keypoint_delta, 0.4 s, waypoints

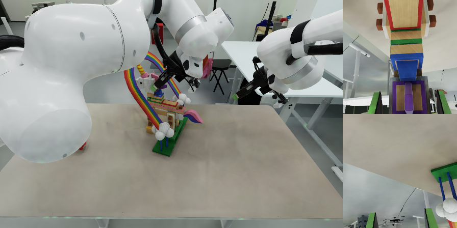R 292 404 662, -40 82 41, -71 0 -70, 54. L -54 353 643, -62 76 22, -34 0 -94, 55. Camera 584, 1 61 79, 100 -2 0

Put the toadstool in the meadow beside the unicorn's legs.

R500500500503500503497500497 L523470491498501493503500508
